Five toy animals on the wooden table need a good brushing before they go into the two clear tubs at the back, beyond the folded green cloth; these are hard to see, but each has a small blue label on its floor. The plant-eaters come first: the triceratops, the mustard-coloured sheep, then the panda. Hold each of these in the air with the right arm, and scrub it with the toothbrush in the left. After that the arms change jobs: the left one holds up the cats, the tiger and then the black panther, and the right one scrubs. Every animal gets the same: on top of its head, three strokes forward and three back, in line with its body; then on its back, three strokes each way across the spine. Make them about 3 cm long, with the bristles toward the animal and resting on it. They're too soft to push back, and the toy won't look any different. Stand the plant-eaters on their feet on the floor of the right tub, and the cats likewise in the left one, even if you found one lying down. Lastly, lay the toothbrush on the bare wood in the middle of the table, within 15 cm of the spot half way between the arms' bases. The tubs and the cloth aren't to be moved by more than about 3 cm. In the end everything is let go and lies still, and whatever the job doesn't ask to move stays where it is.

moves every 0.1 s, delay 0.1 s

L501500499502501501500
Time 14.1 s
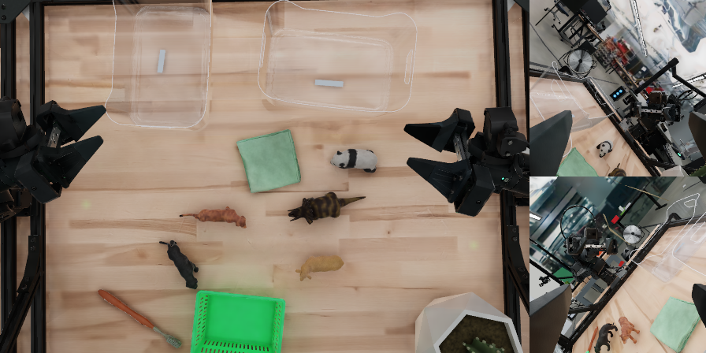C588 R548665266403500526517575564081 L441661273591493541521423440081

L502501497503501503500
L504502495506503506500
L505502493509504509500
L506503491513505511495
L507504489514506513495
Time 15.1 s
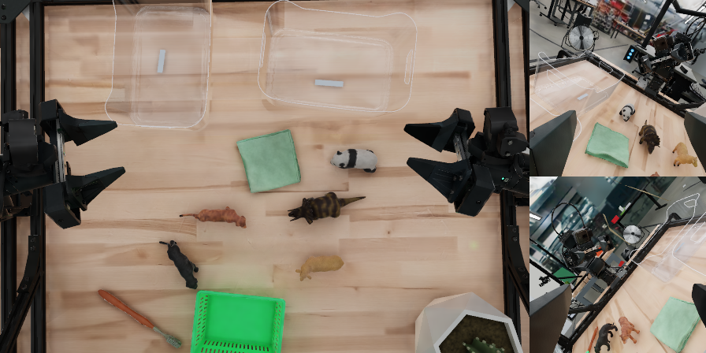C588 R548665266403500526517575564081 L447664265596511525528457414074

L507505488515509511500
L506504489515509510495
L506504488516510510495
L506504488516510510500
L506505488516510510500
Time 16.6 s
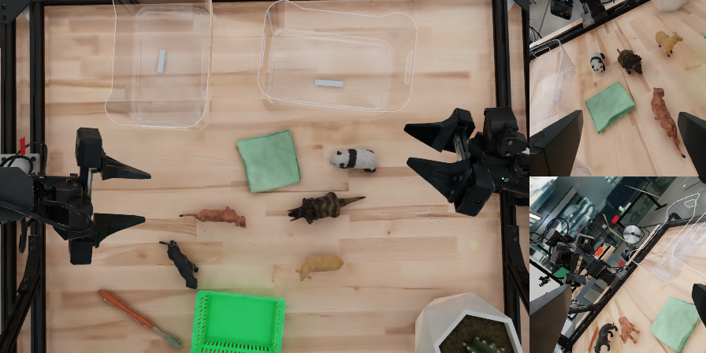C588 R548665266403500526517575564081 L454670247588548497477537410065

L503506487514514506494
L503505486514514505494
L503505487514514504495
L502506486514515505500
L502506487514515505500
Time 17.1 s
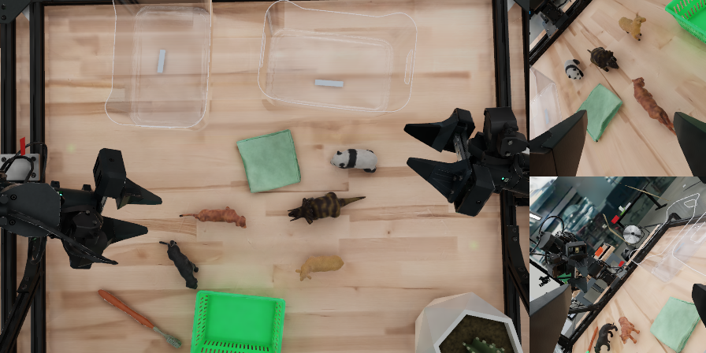C588 R548665266403500526517575564081 L456674240580559489452552429059

L502505487514514505500
L502505487514514504500
L502506487514515504500
L501507487513516504500
L501506486513516504500
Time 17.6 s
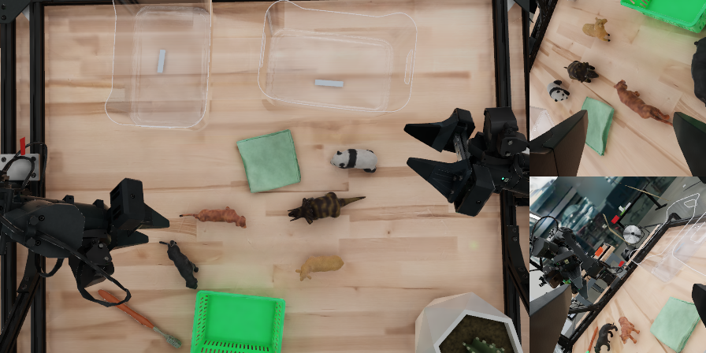C588 R548665266403500526517575564081 L457677234571568484433561458058

L500506486512517503494
L500506486512517503494
L500506487512516503495
L500506486512516503500
L500506487512516503500
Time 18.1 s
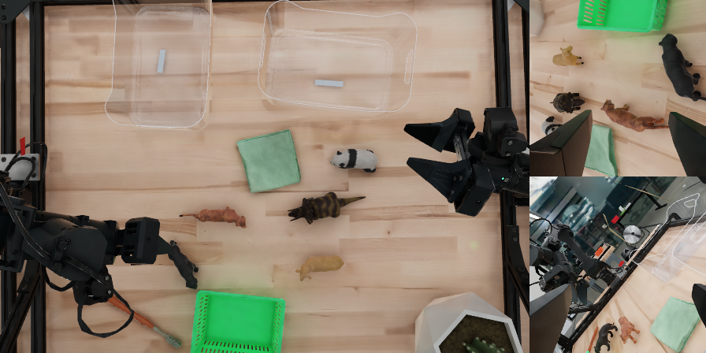C588 R548665266403500526517575564081 L457680227562575480422562489052

L500507487512517503500
L499507487512518503500
L498507487511517503500
L498507486511518502500
L498508486510518502500
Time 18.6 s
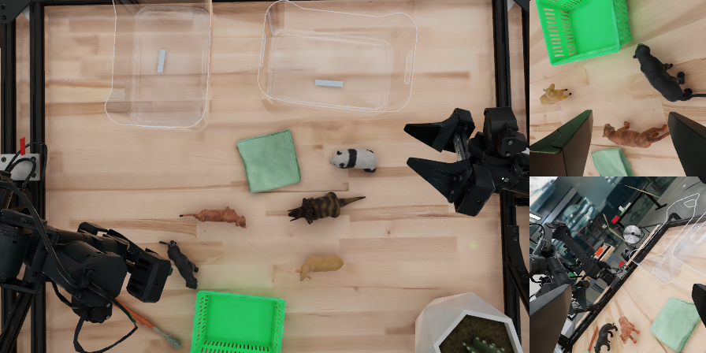C588 R548665266403500526517575564081 L456683220551583478421555527051

L497507486510518502495
L497507487510518502495
L497507487510518502495
L497507487510518502500
L497508487510518502500
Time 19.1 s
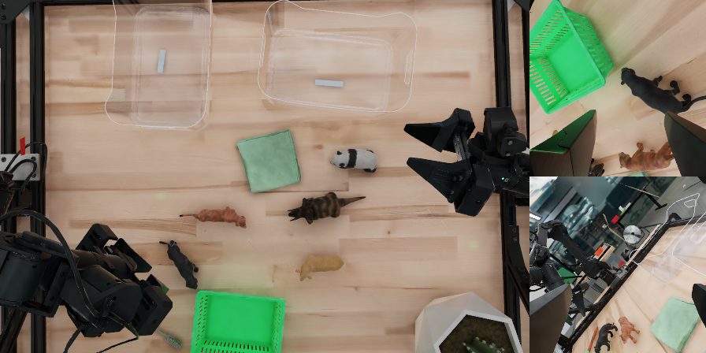C588 R548665266403500526517575564081 L455687213540589478433545559046

L496508487509518502500
L496507487509519502500
L495508487508519503500
L494509487508519503500
L495508488508519502500
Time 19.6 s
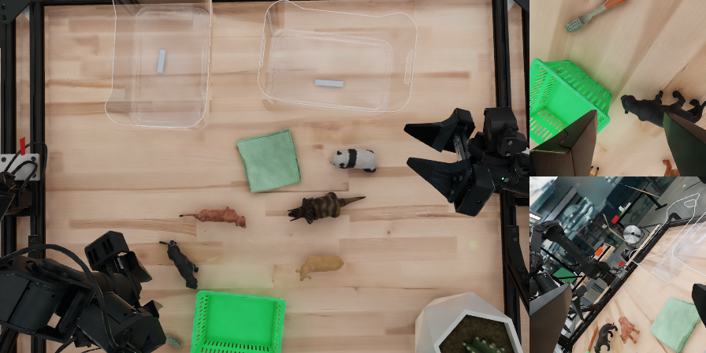C588 R548665266403500526517575564081 L452691207530594481455531583045

L494508487508519502494
L495508487508519502494
L494508488507519502495
L494509489507520502500
L493509489508520502500
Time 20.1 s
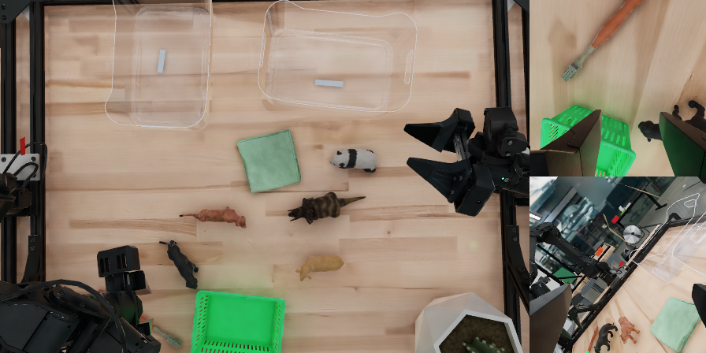C588 R548665266403500526517575564081 L449695201520597484484519597038

L493509488507519502500
L492509489507519503500
L492509489506520503500
L491509489506520503500
L491509489506520503500
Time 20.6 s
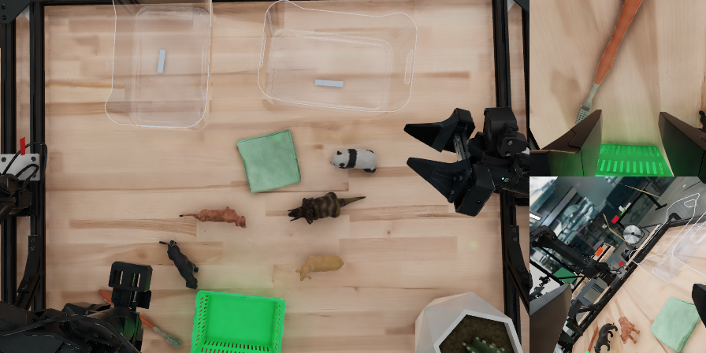C588 R548665266403500526517575564081 L445700195511599491517508598038

L492508490505518503495
L494507492504515502495
L495505493504512502500
L497503496502507501500
L498503497502506501500
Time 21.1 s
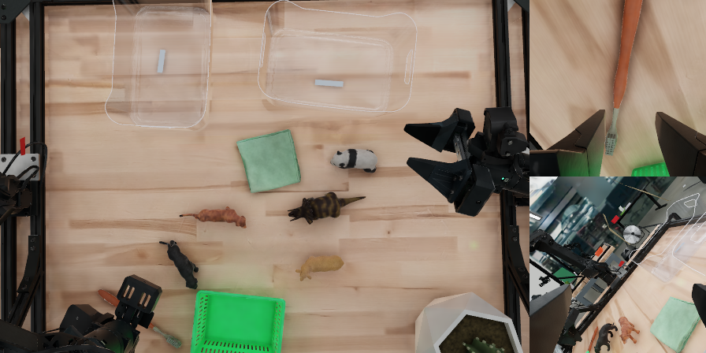C588 R548665266403500526517575564081 L442703191505600495541503591033

L497503498502506501500
L498503496502507501500
L497503497502506501500
L498503497502506501500
L498503497502506501500
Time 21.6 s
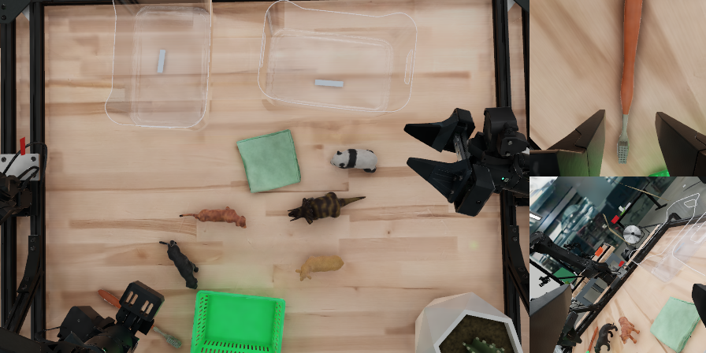C588 R548665266403500526517575564081 L441705189502600498550501586033

L499502497501505500500
hold
hold
hold
hold
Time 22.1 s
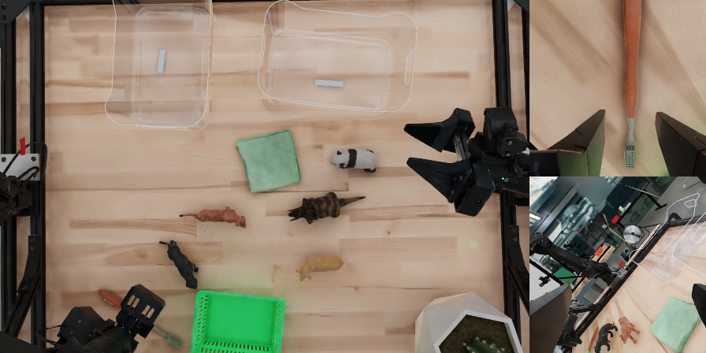C588 R548665266403500526517575564081 L440705189501600499555500584033

L498503502
L495506504501500501500
L492512507
L491517509501499501500
L491522510
L493523508501499501500
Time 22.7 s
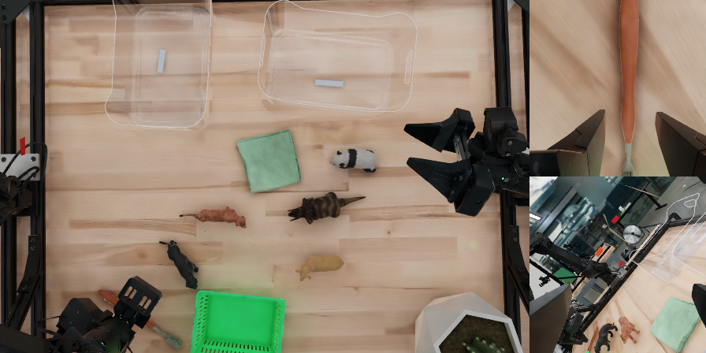C588 R548665266403500526517575564081 L437711192500600501555499584033

L495521505
L498517502
L500510500500500500467
L500505500500500500467
L501503502501500500480
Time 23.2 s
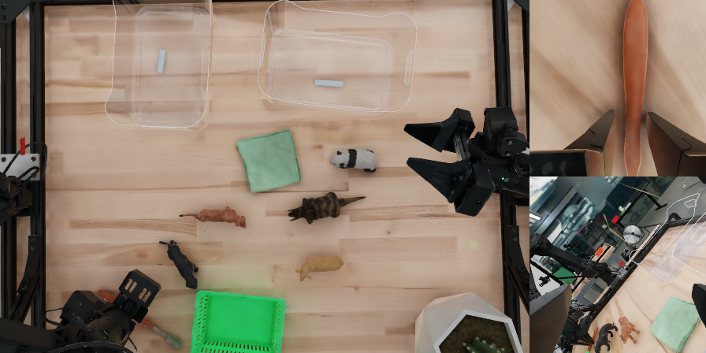C588 R548665266403500526517575564081 L435718192499600499555501584017

L500502504502500500489
L500502503502500500489
L500503503502499500489
L500502503
L500501503
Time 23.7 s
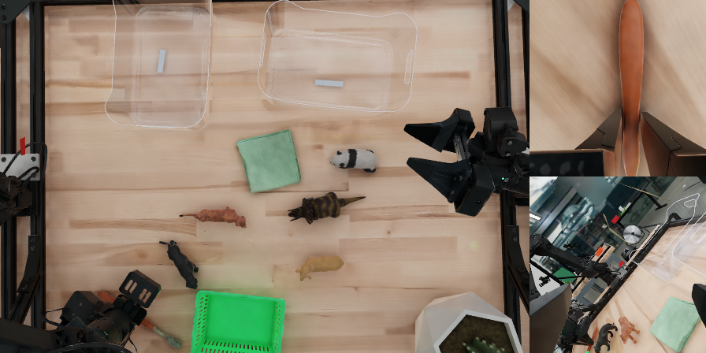C588 R548665266403500526517575564081 L435718192499600500554501584012

L500495502
L500489502
R497500498502500500493 L502480501499499499490
R495500497504500500493 L503473500496498499490
R489499493509500499489 L505470502492495499490
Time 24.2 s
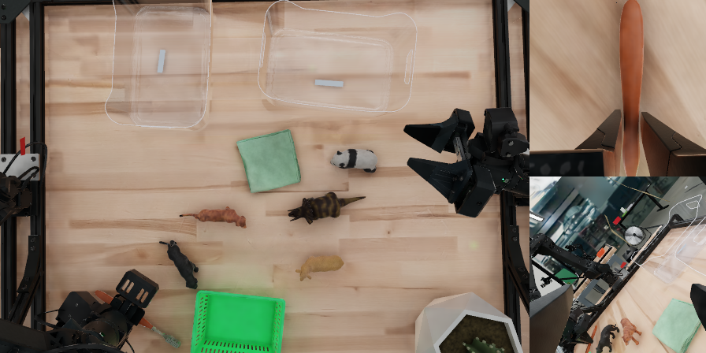C588 R548665266403499526516575564078 L435714194500600501554499584012

R485500491513500499493 L506470502489492499490
R480499488516500499489 L508472504487490499490
R477500486518500498492 L510472504485488498490
R476500485519499497488 L510473505484487498490
R477500485520499498492 L510473504483487498490
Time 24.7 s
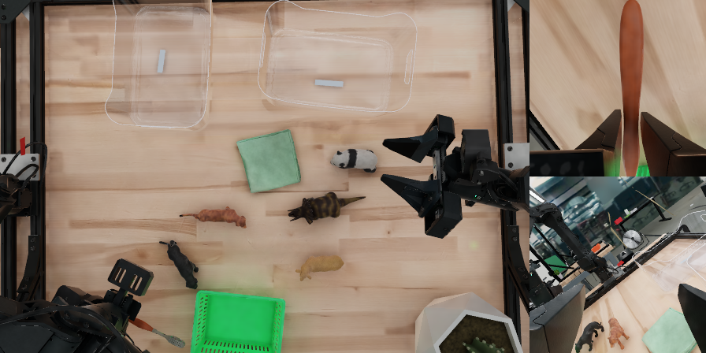C588 R539666260403496524518555581060 L439698195504598480539517590012

R478500486520500498493 L510473505483488498490
R480500487519500498500 L511473505484488497490
R484500490519500497500 L510472505484488497490
R487500492520500497500 L510472504483488498490
R489500494520500498495 L510473505483488498490
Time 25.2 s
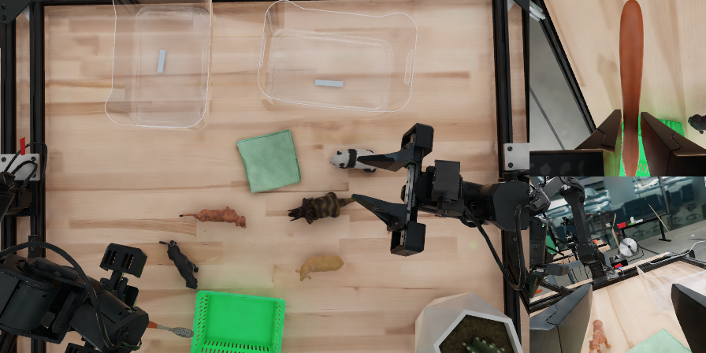C588 R529666254403492521519524595052 L444685198516588456521541589012

R491500494520499498495 L510473505484488498490
R492500494519499498495 L510472505484487498490
R492500494520500497500 L510472505483487498490
R492500495520500498500 L513475507483488498490
R492501495520500498500 L515478508483488498490
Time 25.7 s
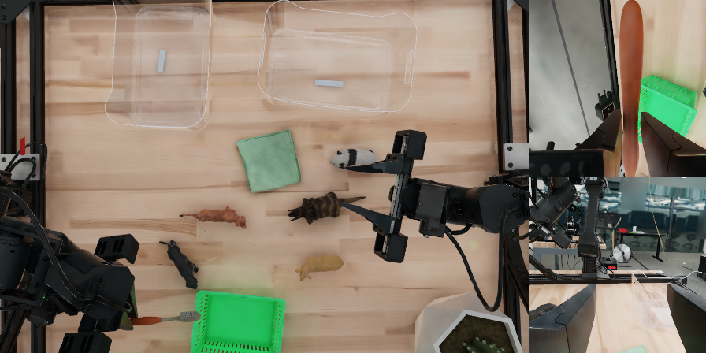C588 R525666251402490517518489598047 L450671201531572438504564577012

R492500494519499498494 L519484511484488498490
R492499495519499498494 L522489514484487498490
R492500494520499497494 L526493517484487498490
R492501494520500497500 L528497518483488498490
R492501495520500498500 L529498518483488498490
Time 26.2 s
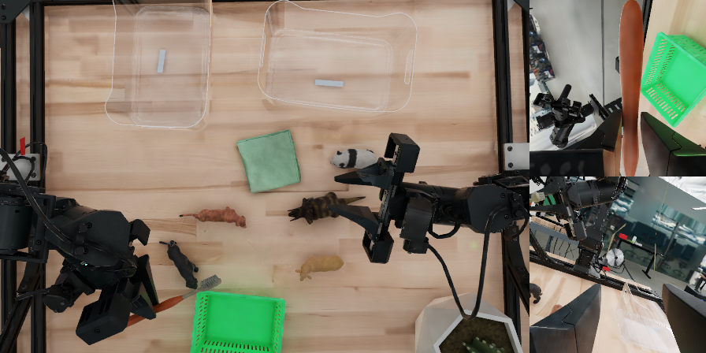C588 R522666248401488512515460590040 L459665206547554430493581558012

R492500495519500498500 L529499518484488498490
R492500494520499498495 L530498518484488498490
R492500495520500498495 L529499518484488498490
R492501495520500497495 L529499519483488498490
R492500494519499497500 L529499519483488498490
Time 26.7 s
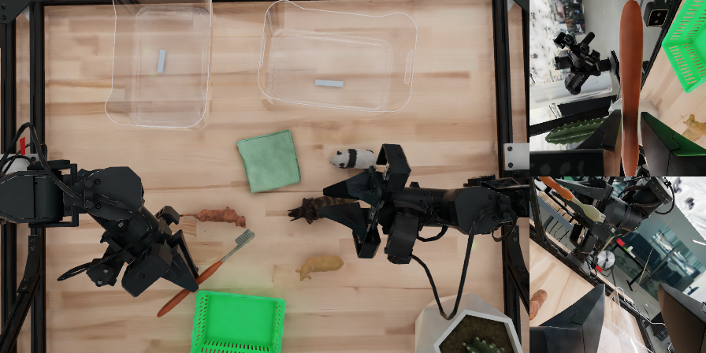C588 R517667245401489506512429569035 L475665217566529430487595528012

R492500494519499498500 L529498519484488498490
R492499495520499498500 L529499519484487498490
R492500496518500498495 L527499518485488498490
R493500496515500498495 L523499515487490498490
R495500496512500499500 L519498512490492498490
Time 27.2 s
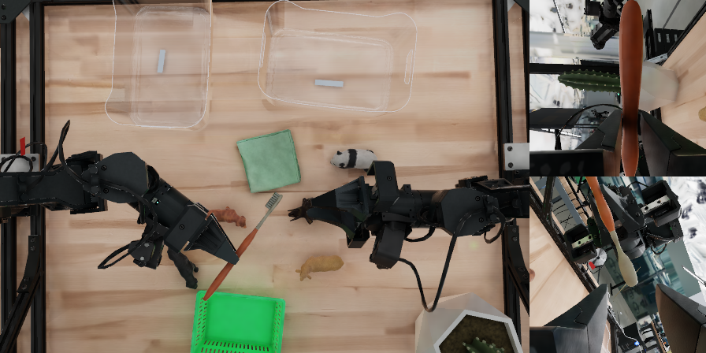C588 R514667243400491501508410543030 L489665226580509441488599498012

R497500497507500499500 L511499507494495499490
R498499498506500500500 L509499506495496500490
R498499498506500500500 L509500506495496499490
R497500498506499499500 L509498506495496499490
R498500498505499499500 L508499506496497499490
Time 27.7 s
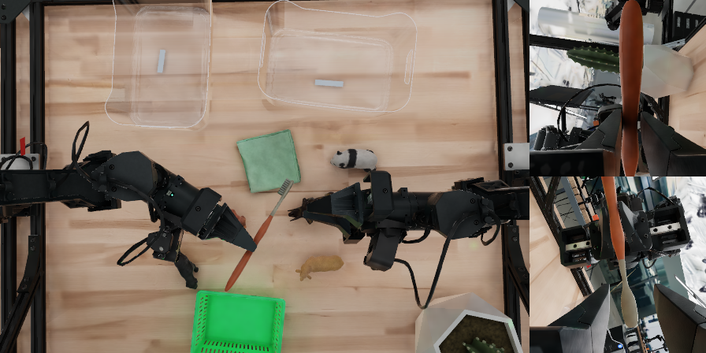C588 R512667242400492500507405531029 L495665230585501447490599487012

R498500499504500499500 L507499504496498499490
R498499499503500500500 L505499503497498499490
R498499499503500500500 L504499503497498500490
L505500503498498500490
R499500499503500500500 L505499503498498499490
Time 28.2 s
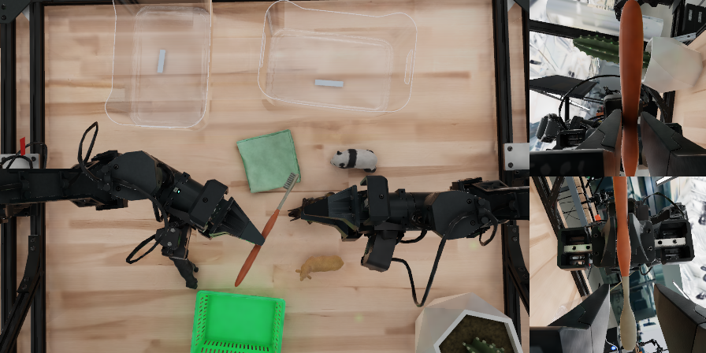C588 R511667242400493499506403525029 L498665232587498451492598481012

L504498503
L502499501
hold
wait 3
R496500499
R493499498500499501500
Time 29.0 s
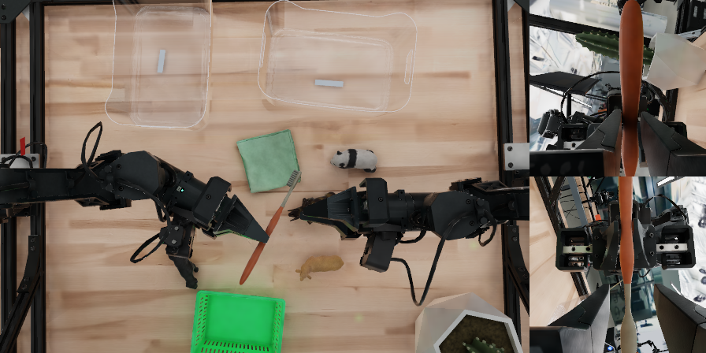C588 R511667241400494499506403523029 L499665233588497452493598480012

R487499498500498502500
R483499498500498502500
R480498498
R479498498500499502500
R484498499500499501494
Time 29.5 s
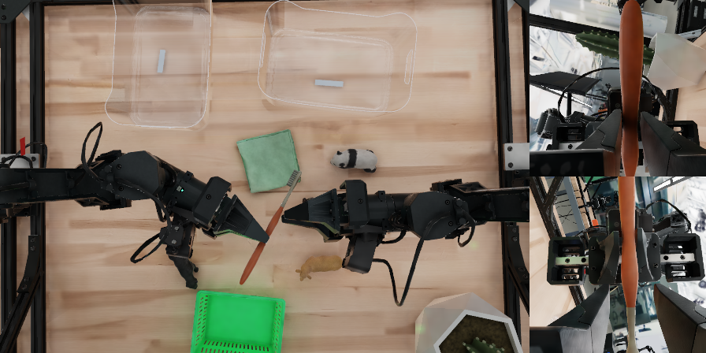C588 R503667240400491497508403523029 L499665233588496452493598480012

R489498499500500501494
R495500500500500500473
R498500500500500500476
R500500500500500500488
R500500501500500500489
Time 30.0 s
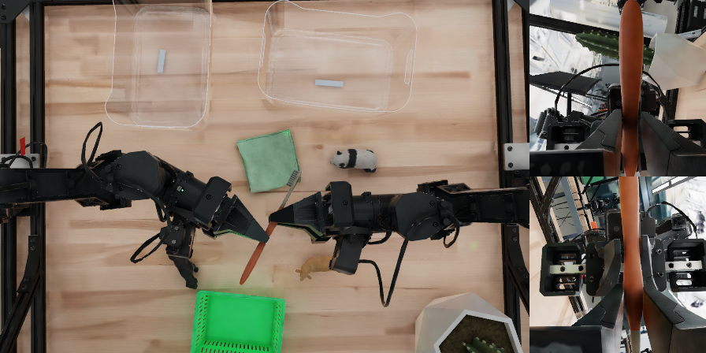C588 R500667240401490496509403523012 L499665233588497452493598480012

R500500500500500500489
R500500500500500500489
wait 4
L500500500499500500514
L500500500499500500514
L500500500500500501511
hold
hold
hold
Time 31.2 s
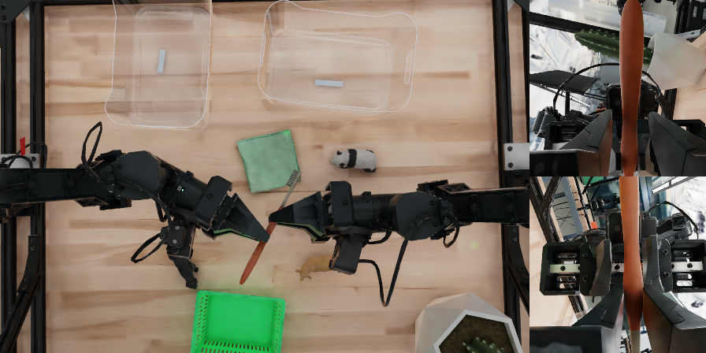C588 R500667240401490496508403523012 L499665233588497452492597479025

hold
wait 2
R503500500500501498490
R507500501499502497490
R515501501496504494490 L496500502
R522501502495505492490 L493500503
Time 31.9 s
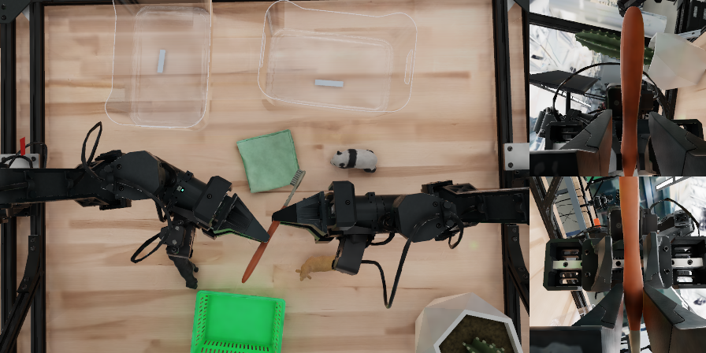C588 R501667240400493497507403523012 L499665233588497452492597479025

R525501502493507490490 L487501507499499500500
R526502502492509488490 L483502509
R522502502491510486490 L484501510496496501500
R517502502491510486490 L488499507493493503500
R513501502491510486490 L495497503490490504500
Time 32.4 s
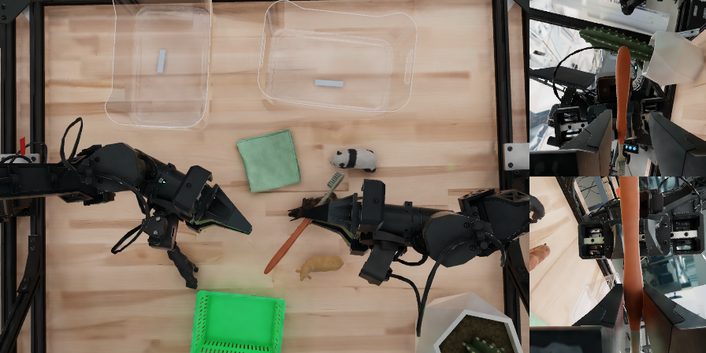C588 R513667241402514512491407536012 L492665236590496456492597476025

R511500501491510486490 L501495501488488505500
R510501500491509485490 L504495498487486505500
R510501500491509486490 L505496498486485506500
R510501500491510486490 L506496498486486505500
R510502501492510485490 L506495499486486505500
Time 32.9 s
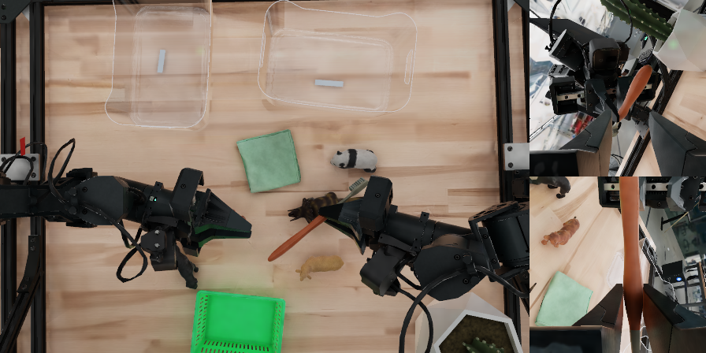C588 R518667241410538523477416550012 L493663236597497475492590457025

R510501500491510485490 L506495499486485505500
R510502500491510486490 L506495498486485506500
R510501500491510486490 L506497499486485506500
R510502499491509486490 L506499498487486505500
R509502499491509485490 L506502498486486505500
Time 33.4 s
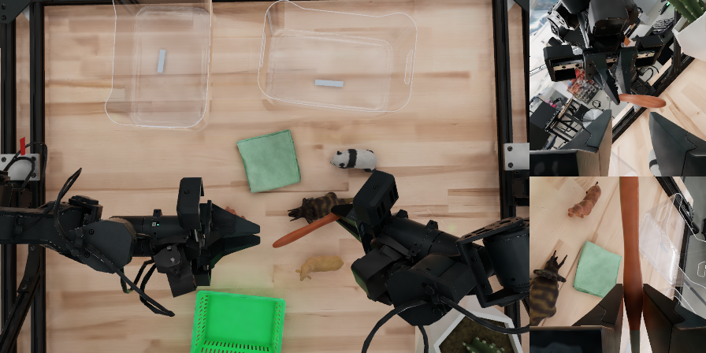C588 R524668242430564531468433567012 L496661235600504503499575434025

R507502500491510485490 L506504499486485505500
R501501499491510486490 L506505499486485506500
R496501498491510486490 L505506499487485506500
R492500498493508488490 L505506498487486505500
R491500498494506490490 L504506498489488504500
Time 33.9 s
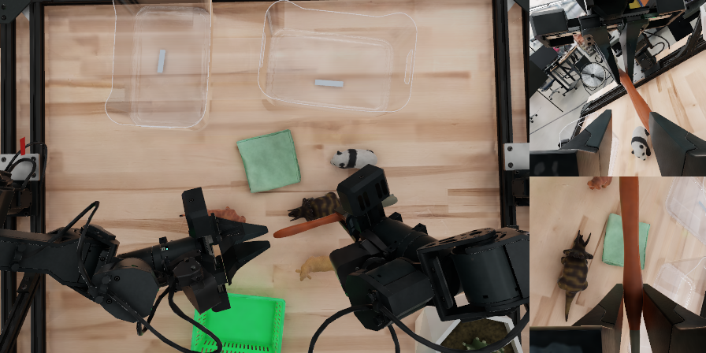C588 R525668241454583530467452581012 L499663234595516526512559420025

R492501499496504493490 L503504498492491503500
R494501499497503496490 L503504498492491504500
R495500499498503497490 L504504499491491504500
R496500499498502497490 L504504499491491503500
L503504499492491503500
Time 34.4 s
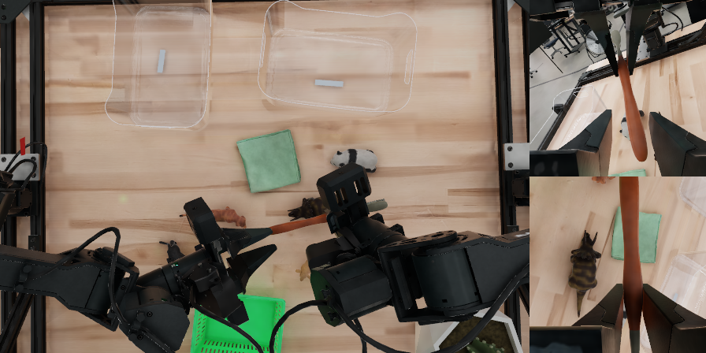C588 R521668241465589528468460586012 L501665233588527539523546414025

L503504498492492503500
L503503498491492503500
L502503499494494503500
L501501499497497501500
hold
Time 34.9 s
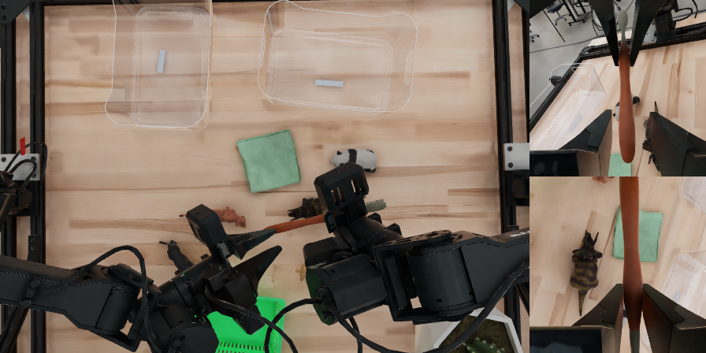C588 R521668241466590528468461587012 L502667233581536546533537413025

hold
hold
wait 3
L503502502
L505503504
L510506507501500499500
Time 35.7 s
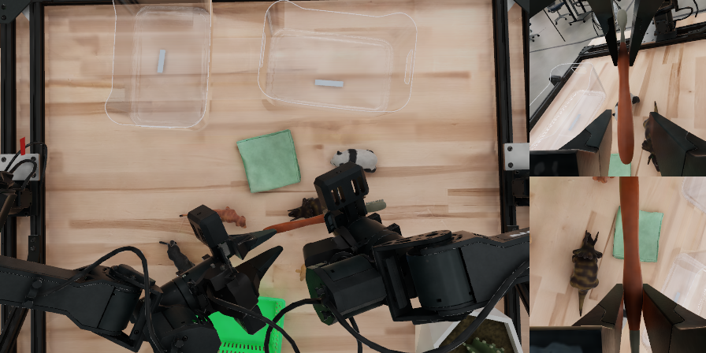C588 R521668241466590528468461587012 L502667233581536546533537413025

L515507509501500498500
L517509511
L517509510500500498500
L514506508
L510503505
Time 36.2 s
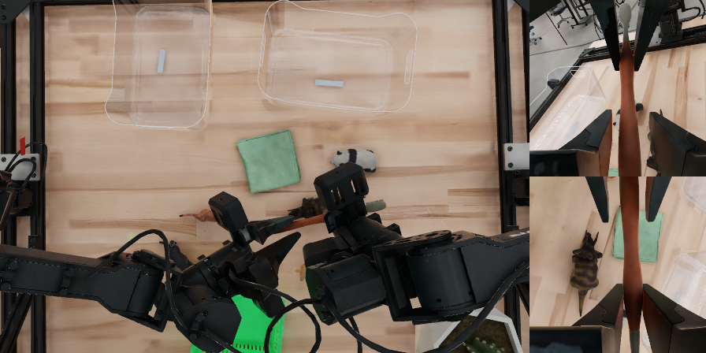C588 R521668241466590528468461587012 L509671238582534546534537413025

L505502502500501500475
L503501500500501500475
L501500500500500500487
L500500500500500500488
L500500500500500500488
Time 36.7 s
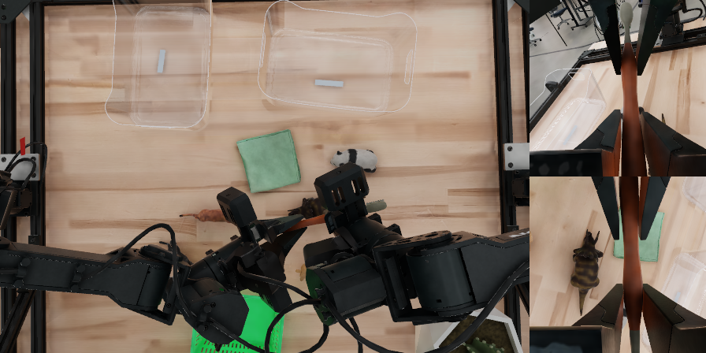C588 R521668240466590527468461586012 L511672239582533546534537413013

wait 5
R500500500500500501514
R501500500500500500514
R500500500500500500511
hold
hold
hold
